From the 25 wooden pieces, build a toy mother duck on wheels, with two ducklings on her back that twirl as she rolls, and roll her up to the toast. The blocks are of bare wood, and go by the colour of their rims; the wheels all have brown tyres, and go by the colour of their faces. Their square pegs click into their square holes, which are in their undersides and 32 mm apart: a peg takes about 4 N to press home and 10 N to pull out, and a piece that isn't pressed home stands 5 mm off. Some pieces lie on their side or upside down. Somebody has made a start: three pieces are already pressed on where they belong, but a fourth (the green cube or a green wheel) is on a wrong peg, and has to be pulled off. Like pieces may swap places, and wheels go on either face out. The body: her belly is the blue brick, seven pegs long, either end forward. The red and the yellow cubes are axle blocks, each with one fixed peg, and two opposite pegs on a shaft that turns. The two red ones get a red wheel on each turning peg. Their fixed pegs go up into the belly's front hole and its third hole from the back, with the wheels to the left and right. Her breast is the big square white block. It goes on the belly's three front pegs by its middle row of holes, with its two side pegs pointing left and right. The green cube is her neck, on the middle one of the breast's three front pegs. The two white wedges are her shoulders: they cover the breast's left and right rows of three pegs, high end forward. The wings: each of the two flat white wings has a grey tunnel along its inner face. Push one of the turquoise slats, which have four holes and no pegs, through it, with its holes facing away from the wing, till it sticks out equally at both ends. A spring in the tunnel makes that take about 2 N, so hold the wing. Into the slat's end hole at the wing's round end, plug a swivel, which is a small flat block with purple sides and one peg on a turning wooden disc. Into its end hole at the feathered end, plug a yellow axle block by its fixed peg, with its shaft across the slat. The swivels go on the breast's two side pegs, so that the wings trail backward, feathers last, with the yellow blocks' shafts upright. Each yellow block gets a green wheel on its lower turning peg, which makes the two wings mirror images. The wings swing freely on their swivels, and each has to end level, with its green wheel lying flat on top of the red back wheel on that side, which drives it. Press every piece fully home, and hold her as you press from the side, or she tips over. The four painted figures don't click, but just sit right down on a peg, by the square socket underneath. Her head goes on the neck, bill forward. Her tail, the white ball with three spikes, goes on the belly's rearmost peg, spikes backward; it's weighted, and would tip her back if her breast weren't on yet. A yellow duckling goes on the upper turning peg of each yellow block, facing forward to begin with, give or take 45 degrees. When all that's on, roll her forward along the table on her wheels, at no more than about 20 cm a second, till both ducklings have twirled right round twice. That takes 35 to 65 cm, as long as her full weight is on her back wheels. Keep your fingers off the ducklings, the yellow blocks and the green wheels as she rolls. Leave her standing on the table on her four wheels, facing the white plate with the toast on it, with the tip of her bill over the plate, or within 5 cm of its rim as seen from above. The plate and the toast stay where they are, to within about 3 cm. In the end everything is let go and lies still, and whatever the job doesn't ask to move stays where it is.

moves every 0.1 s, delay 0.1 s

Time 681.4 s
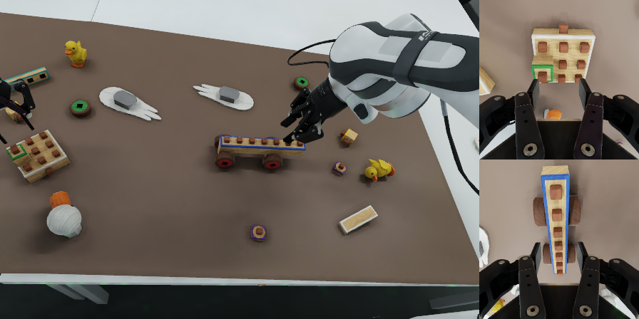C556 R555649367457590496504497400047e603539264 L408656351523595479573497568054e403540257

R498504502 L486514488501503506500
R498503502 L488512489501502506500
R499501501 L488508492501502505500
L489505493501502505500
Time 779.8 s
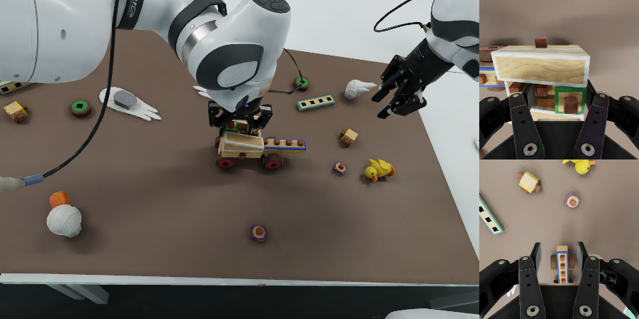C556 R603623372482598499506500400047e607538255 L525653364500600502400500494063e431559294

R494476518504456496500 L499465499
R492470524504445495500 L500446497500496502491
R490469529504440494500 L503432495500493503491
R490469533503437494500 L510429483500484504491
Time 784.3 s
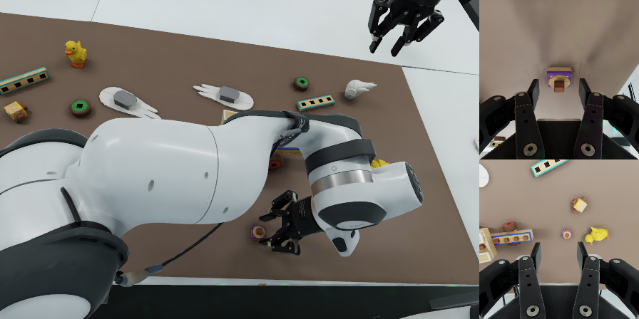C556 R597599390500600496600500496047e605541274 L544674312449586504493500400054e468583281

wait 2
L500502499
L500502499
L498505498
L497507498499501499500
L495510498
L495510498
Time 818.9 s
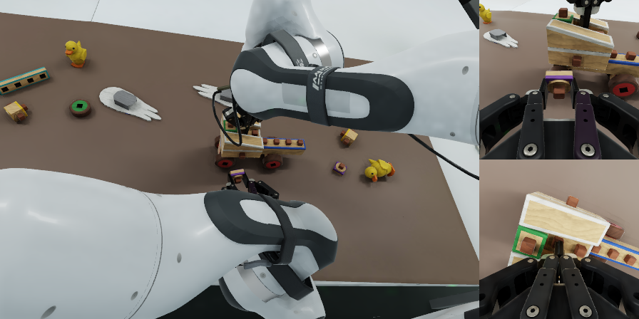C556 R530649365501600500590499543000e594541273 L528658340475535590596500527031e453558261

R500535497496500500500 L515503520505501501490
R500535497496500500500 L514503519505501501490
R500535497496500500500 L513503519505501501490
R500535497496500500500 L512503516505501501490
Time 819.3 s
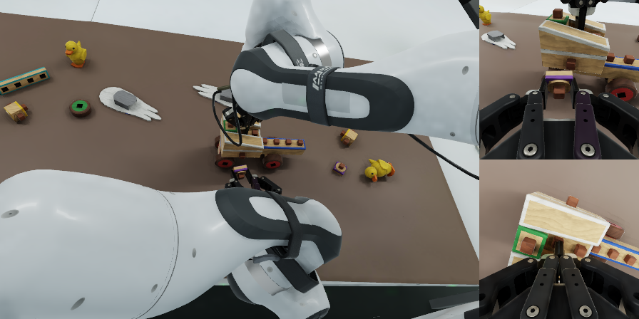C556 R530649365501600500590499543000e594541273 L529658343473534590596500528031e456560262

R500535497496500500500 L511503516504501501490
R500535497496500500500 L510503517504502501490
R500535497496500500500 L510503516504502501490
R500535497496500500500 L510503514503502501490
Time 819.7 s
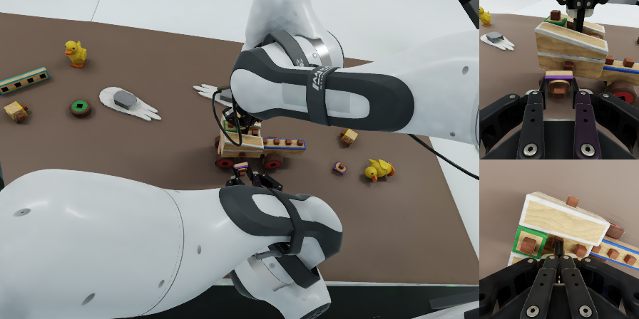C556 R530649365501600500590499543000e594541273 L529658345473533590596499529031e457561263

R500535497496500500500 L510503512503502501490
R500535497496500500500 L510504511503502501490
R500535497496500500500 L510504511503502501490
R500535497496500500500 L509504511503502501490
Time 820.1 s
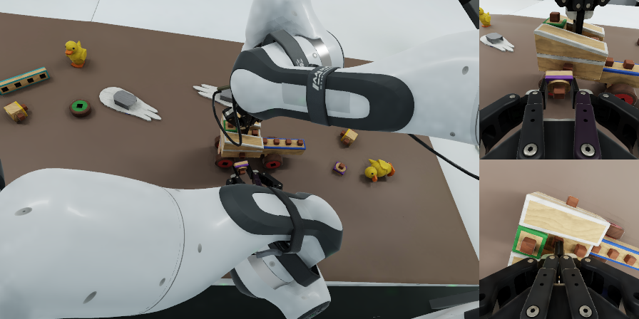C556 R530649365501600500590499543000e594541273 L530658346473532591596499528031e457561263

R500535497496500500500 L508505509
R500535497496500500500 L505504506
R500535497496500500500 L503502503
R500535497496500500500
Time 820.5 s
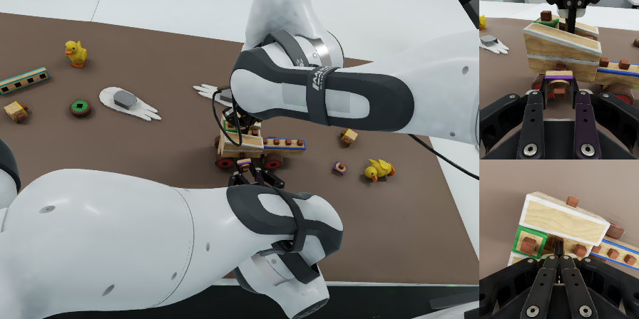C556 R530649365501600500590499543000e594541273 L532660349474530592596500527031e459563264

R500535497496500500500 L500497498
R500535497496500500500 L499497498
R500535497496500500500 L499498498
R500535497496500500500 L498498499
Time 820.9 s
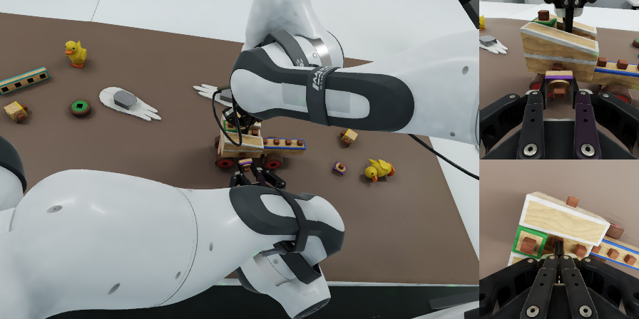C556 R530649365501600500590499543000e594541273 L532659349474530592596499527031e459564264

R500535497496500500500 L498498499
R500535497496500500500 L498498499
R500535497496500500500 L498498499
R500535497496500500500 L498498499
R500535497496500500500 L498498499
R500535497496500500500 L498499499
R500535497496500500500 L498500499
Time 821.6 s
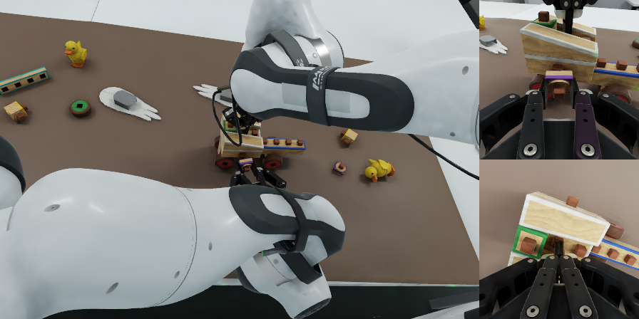C556 R530649365501600500590499543000e594541273 L532659349474530592596499528031e459564264

R500535497496500500500 L497501499
R500535497496500500500 L497501499
R500535497496500500500 L498501499
R500535497496500500500
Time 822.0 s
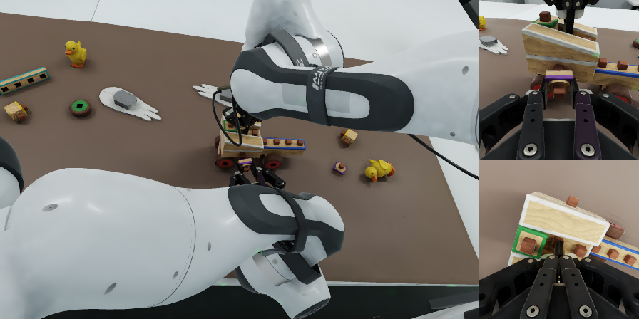C556 R530649365501600500590499543000e594541273 L532659348474530592596499528031e459563264

R500535497496500500500
R500535497496500500500
R500535497496500500500
R500535497496500500500
R500535497496500500500
R500535497496500500500
R500535497496500500500
R500535497496500500500 L501500503
R500535497496500500500 L500500505499500500490
R500535497496500500500 L500500507
R500535497496500500500 L501500508
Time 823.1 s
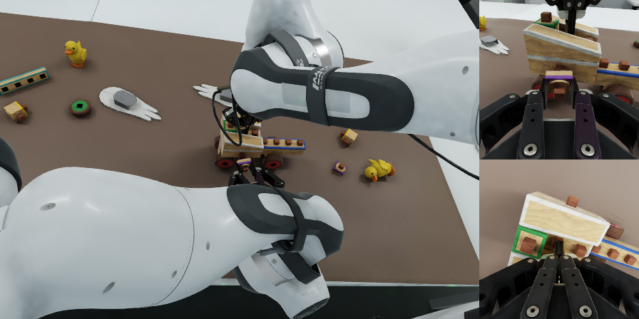C556 R530649365501600500590499543000e594541273 L531659349473530592596499528031e459563264

R500535497496500500500 L502500508
R500535496496500500500 L503500509
R500535497496500500500 L503500508
R500535496496500500500 L502500508
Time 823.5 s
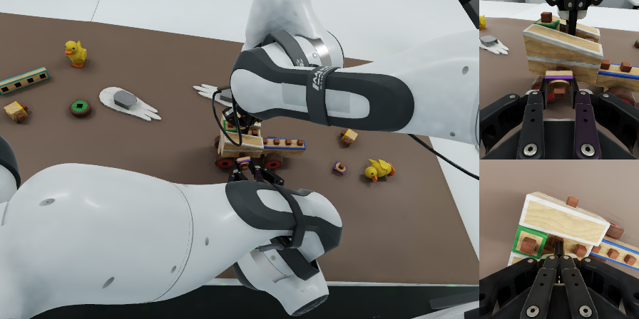C556 R530649365501600500590499543000e594541273 L531659350474530592596499528031e458563265

R500535496496500500500 L502500507
R500535496496500500500 L502500506
R500535496496500500500 L502500506
R500535496496500500500 L502500506
R500535496496500500500 L502500506
R500535496496500500500 L502500506
R500535496496500500500 L501498505498502500490
R500535496496500500500 L499496505496504500490
R500535496496500500500 L497494504495505501490
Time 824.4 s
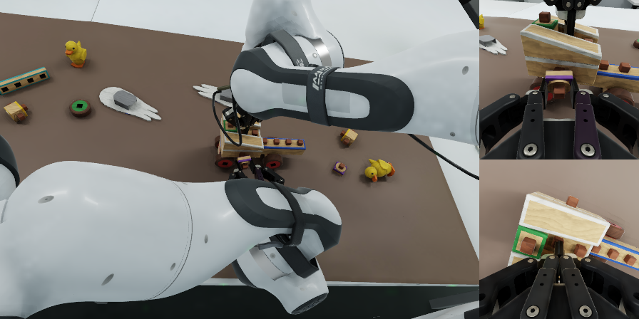C556 R530649365501600500590499543000e594541273 L532659350475532591596499527031e457562265

R500535496496500500500 L494492503494506501490
R500535496496500500500 L493492503496505501490
R500535496496500500500 L493492504498503501490
R500535496496500500500 L493492504
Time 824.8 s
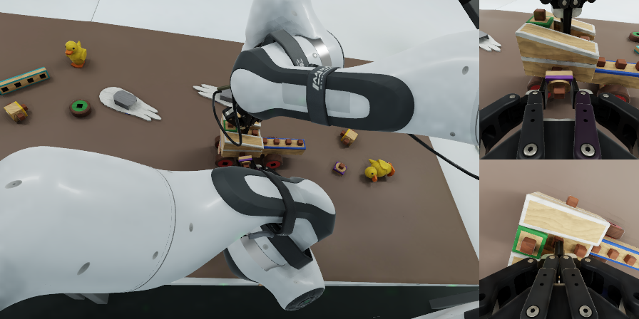C556 R530649365501600500590499543000e594541273 L532659350480538591598499522031e455560265

R500535496496500499500 L494494504
R500535496496500499500 L494495504
R500535496496500499500 L494495504
R500535496496500499500 L495495504
R500535496496500499500 L495495504
R500535496496500499500 L493495504499502502490
R500535496496500499500 L492494504497504502490
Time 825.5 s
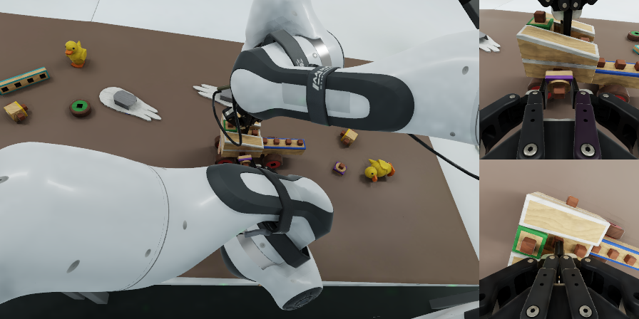C556 R530649365501600500590499543000e594541273 L532658350481538591598499521031e453558265

R500535496496500499500 L491494504495506501490
R500535496496500499500 L491494504494507501490
R500535496496500499500 L491494505494507501490
R500535496496500499500 L491494506494507501490
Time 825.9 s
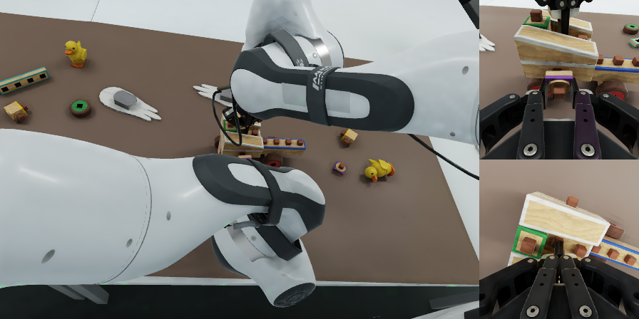C556 R530649365501600500590499543000e594541273 L532658350487544589599500514031e449556265

R500535496496500499500 L491494506494506501490
R500535496496500499500 L491495507494506501490
R500535496496500499500 L492495507496504501490
R500535496496500499500 L492495507
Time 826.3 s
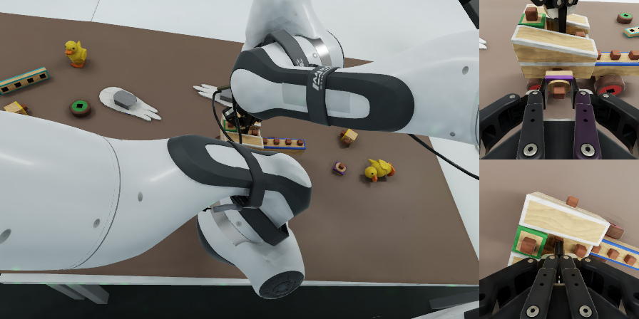C556 R530649365501600500590499543000e594541273 L531658350494550586600501506031e445553266

R500535496496499499500 L492495507
R500535496496499500500 L495496507
R501535496496500499500 L495496504
R501536496496500499500 L496496502
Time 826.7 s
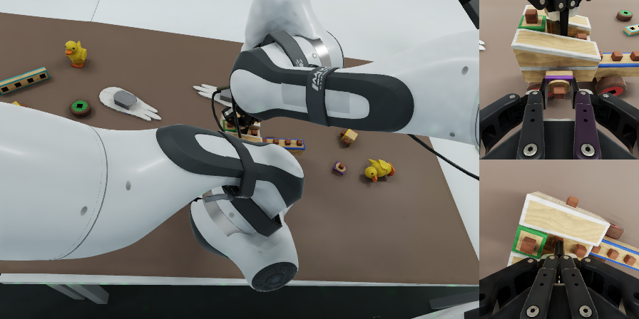C556 R529649365500600500590499543000e594541273 L530658351495551586600501505031e443552266

R502536496496500499500 L497496502
R502536496496500499500 L497496502
R502536496496500499500 L498498503
R502536496496500499500 L500500504
R502536492495500499500 L499500508
R503537489495500499500 L499499512502498501490
R503537489495500499500 L499499511
R503537489495500499500 L499499511
R503537489495500499500 L500499511
R503537488494500499500 L500499510
R503537488494500499500 L500499510
R504537488494500499500 L500499510
R504537488494500499500 L500499510
R503537488494500499500 L500499510
R503537488494500499500 L500500510
R504537489494500499500 L500499510
R504537489494500499500 L500500510
R504537489494500499500 L500499510
R504537489494500499500 L500499510
R504537489494500499500 L500499510
R504537489494500499500 L500499510
R504537489494500499500 L500500510
R504537489494500499500 L500499510
R504537489494500499500 L500499510
R504536489494500499500 L500499510
R504537489494500499500 L500500510
R504537489494500499500 L500499510
R504537489494500499500 L500499510
R504537489494500499500 L500499510
R504537489494500499500 L500499510
R504537489494500499500 L500499510
R504536489494500499500 L500499510
R504537489494500499500 L500499510
R504537489494500499500 L500499510
R504536489494500499500 L500500510
R504537489494500499500 L501500506501499500490
R504537489494500499500 L502501502
R504537489494500499500 L502502500
R504537489494500499500 L502502500
R504537489494500499500 L502502500
R504537489494500499500 L502502500
R504536489494500499500 L502502500
R504536489494500499500 L502502500
R504537489494500499500 L502502500
R504537489494500499500 L502502500
R504536489494500499500 L503501500
R504536489494500499500 L503501500
R504536489494500499500 L503501500
R504536489494500499500 L503501500
R504536489494500499500 L503501500
R504536489494500499500 L503501500
R504536489494500499500 L502501504500499500490
R504537489494500499500 L502501504
R504537489494500499500 L502501504
R504536489494500499500 L502501504
R504536489494500499500 L502501504
R504536489494500499500 L502501504
R504536489494500499500 L502501504
R504536489494500499500 L502501504
R504537489494500499500 L502501504
R504536489494500499500 L502501504
R504536489494500499500 L502501504
R504536489494500499500 L502501504
R504536489494500499500 L502501504
R504536489494500499500 L502501504
R503536493495500499500 L503502499499500500490
R503535497496500499500 L504503493
R503534502497500499500 L505503487498501499490
R502534506 L506504482497501499490
R502534506 L507505478496502499490
